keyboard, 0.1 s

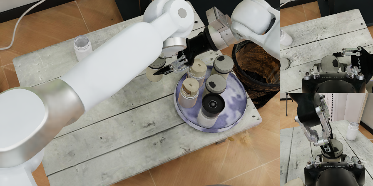R 43 849 525, -81 57 -10, -13 0 99, 51. L 44 808 526, -5 94 35, 99 0 13, 57. Camera 1265, 0 89 46, 100 0 0

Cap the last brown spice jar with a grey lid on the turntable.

R> d1 f2 x41 L> x41
